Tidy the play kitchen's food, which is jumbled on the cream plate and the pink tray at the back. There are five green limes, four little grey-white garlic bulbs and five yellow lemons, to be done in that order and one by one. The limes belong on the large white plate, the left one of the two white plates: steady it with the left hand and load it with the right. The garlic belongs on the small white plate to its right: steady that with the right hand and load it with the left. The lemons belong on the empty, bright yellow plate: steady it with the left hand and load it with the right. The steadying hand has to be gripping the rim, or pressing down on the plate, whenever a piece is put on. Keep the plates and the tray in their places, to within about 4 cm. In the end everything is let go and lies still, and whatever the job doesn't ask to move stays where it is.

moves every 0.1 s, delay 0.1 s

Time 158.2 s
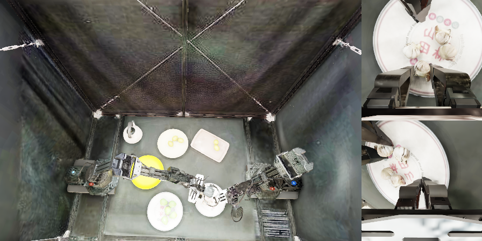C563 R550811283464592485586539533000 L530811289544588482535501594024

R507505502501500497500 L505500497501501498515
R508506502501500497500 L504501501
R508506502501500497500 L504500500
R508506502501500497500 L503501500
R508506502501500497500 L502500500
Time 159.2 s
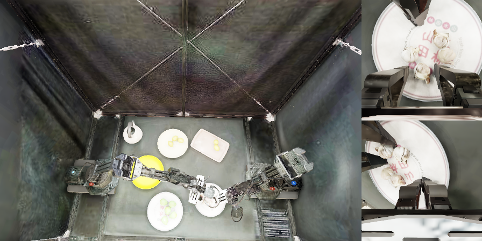C563 R550811283464592485586539533000 L531811289546587483536500593038

R508506502501500497500
R507505502501500497500
R508506502501500497500
R508506502501500497500
R508506502501500497500
R508506502501500497500
R508506502501500497500
R509506502501501496500
R508506502500501497500
R508506502501500497500
R508506502501500497500
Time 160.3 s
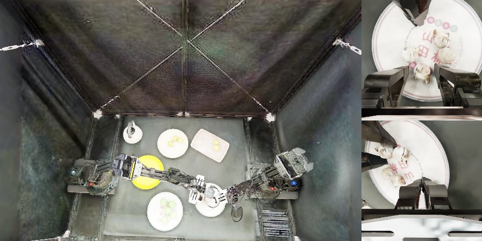C563 R550811283464592485586539533000 L531811289546587483536500593038

R509506503501500497500
R509506502501500496500
R508506502501500497500
R508506502501500497500 L497490501
R509506502501500496500 L494480502
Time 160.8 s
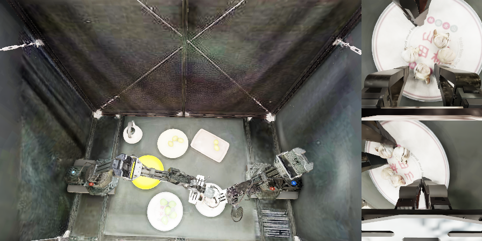C563 R550811283464592485586539533000 L531811289546587483536500593038

R508506502501500497500 L486472505501501500500
R508506502501500497500 L479466507501502500500
R504501500501501497500 L471472511503504500500
R500497499501501497500 L465481514504505501500
R504488501501500496500 L463488516504506501500
